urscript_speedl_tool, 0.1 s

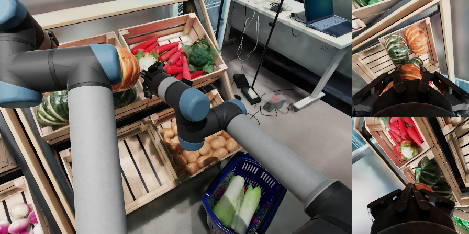R -107 436 617, -55 23 80, -38 78 -49, 1. L -347 356 541, -18 78 60, -3 -61 79, 55. Camera 1459, 0 73 69, 100 0 0

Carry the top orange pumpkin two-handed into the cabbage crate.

speedl(in_tool([0.020, 0.047, -0.021, -0.06, 0.04, -0.03]), a=5) # right
rq_move(255) # right
speedl(in_tool([-0.009, -0.059, 0.011, 0.04, -0.03, -0.06]), a=5) # left
rq_move(90) # left
